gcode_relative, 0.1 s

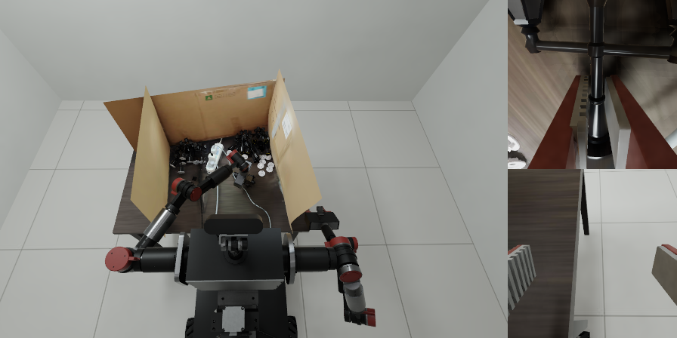R 310 -386 70, 77 4 -63, 2 -100 -3, 70. L 519 -7 19, 31 5 -95, -87 42 -26, 9. Camera -166 -39 1324, 49 -2 -87, -1 -100 2

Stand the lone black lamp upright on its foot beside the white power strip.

T2 G91 G1 X-0.8 Y-0.1 Z-1.2 A0.0 B0.0 C0.0 S0.0
